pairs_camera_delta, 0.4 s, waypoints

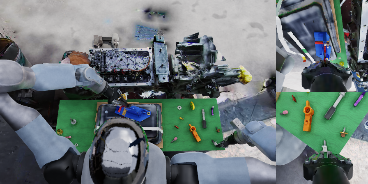R 459 307 1211, -26 44 86, 81 -38 44, 13. L -57 69 1108, 63 49 60, 33 -87 36, 6. Camera 1726, 1 -38 -92

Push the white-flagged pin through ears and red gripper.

R: position x=-17 y=-26 z=-37 rotation rx=-2.6 ry=-0.2 rz=+1.7 grip=-13 | L: position x=+0 y=+0 z=+0 rotation rx=+0.0 ry=+0.0 rz=-0.1 grip=-6
